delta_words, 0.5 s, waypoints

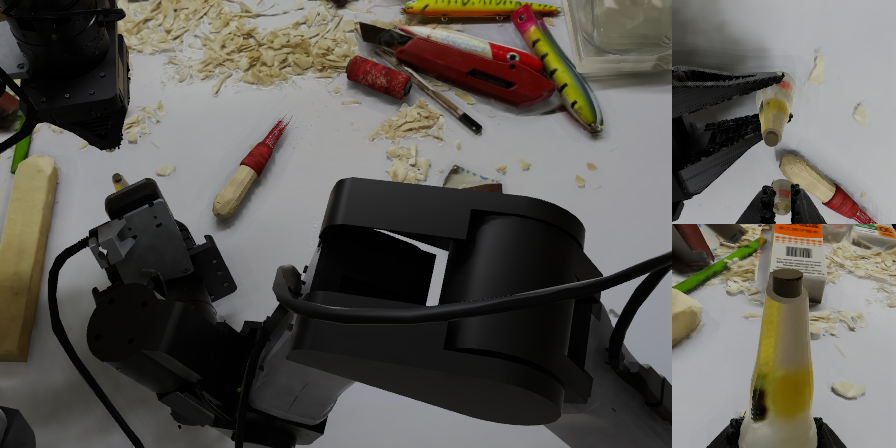R -168 707 350, -39 27 88, 90 -9 43, 25. L -177 606 375, 7 99 -14, -15 15 98, 9. Camera 739, 0 90 44, 100 0 0

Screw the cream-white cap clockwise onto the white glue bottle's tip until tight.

R right 0 close 10 L left 6 down 9 near 9 tipaway 1 ccw 4 tipright 2 close 3
